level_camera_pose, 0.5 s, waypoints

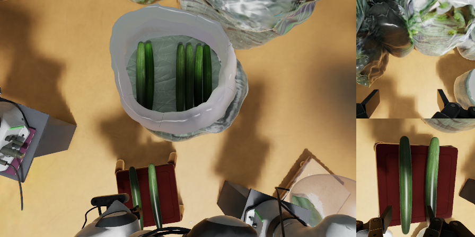R -121 1045 -311, 25 97 1, 96 -25 14, 58. L -453 543 361, 14 89 44, 94 2 -33, 88. Camera 1431, 6 100 3, 100 -6 0
R470761172525597501596475514058 L387636340514589544594502467088

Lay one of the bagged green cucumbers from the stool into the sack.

R467762173522598503597478513058
